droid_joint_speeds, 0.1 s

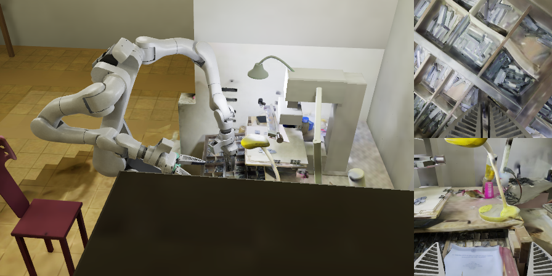R joints -143 5 9 -166 6 -23 7, 357 -261 155, 94 0 -35, -1 -100 -2, 119. L joints -16 36 127 -103 6 19 -47, 468 126 -126, 13 -1 -99, -60 79 -8, 9. Camera 514 -1551 1217, -8 82 -56, 99 10 0

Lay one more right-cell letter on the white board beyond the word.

[0.00, 0.00, 0.00, 0.00, 0.00, 0.00, 0.00, 0.01, -0.01, 0.00, 0.00, -0.02, 0.00, 0.03, -0.01, 0.94]
